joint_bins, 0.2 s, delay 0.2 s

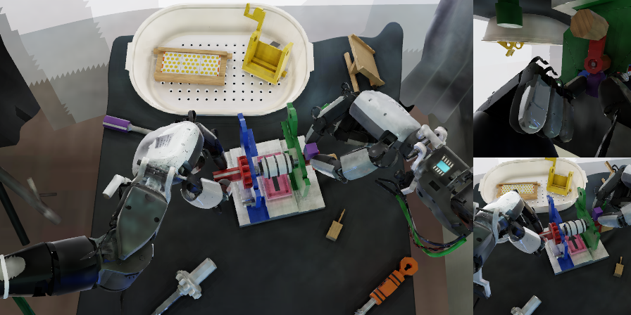R joints -44 -64 74 -3 40 -7, 457 -58 105, -27 91 -31, -95 -30 -6, 14, tips 16 94 78, 17 54 82, 20 76 14, 36 76 4, 53 77 -6. L joints 33 -61 40 -81 -52 93, 416 74 83, 24 -91 -35, 95 29 -10, 17, tips 43 -91 60, 38 -47 63, 22 -65 6, 36 -66 -10, 51 -64 -22. Camera 148 15 843, 36 5 -93, 8 -100 -2

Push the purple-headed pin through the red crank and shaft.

128 127 128 128 128 128 98 127 132 129 128 124 130 128 128 128 128 128 128 128 128 128 128 128 128 128 128 128 0 128 128 128 128 128 128 128 128 128 128 128 128 128 128 128
